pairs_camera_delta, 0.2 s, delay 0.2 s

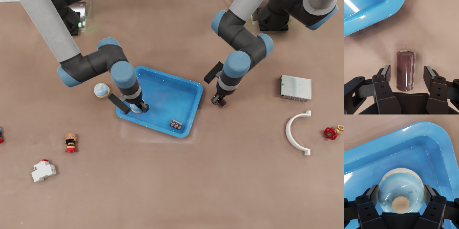R -151 -43 976, 1 30 95, -76 -62 20, 62. L 210 -75 973, 2 30 95, 67 -71 21, 48. Camera 949, -1 -30 -95

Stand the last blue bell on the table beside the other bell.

R: position x=-64 y=-4 z=-51 rotation rx=-0.3 ry=+0.2 rz=-0.1 grip=-40 | L: position x=-79 y=+22 z=-66 rotation rx=-0.3 ry=-1.2 rz=-3.6 grip=+1
